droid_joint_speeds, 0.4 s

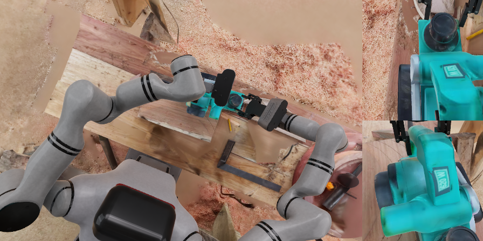R joints 48 79 -110 -34 -76 -83 83, 410 -224 133, 6 58 -81, 100 -10 1, 52. L joints -93 -108 110 38 112 89 -147, 384 -49 174, 2 -17 -99, -99 -11 0, 44. Camera 322 -4 920, -8 -4 -100, 39 -92 0

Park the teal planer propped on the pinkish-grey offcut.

[0.00, 0.02, -0.01, -0.06, -0.01, 0.04, 0.06, 0.20, -0.02, 0.00, 0.02, -0.04, 0.01, 0.04, -0.01, 0.30]
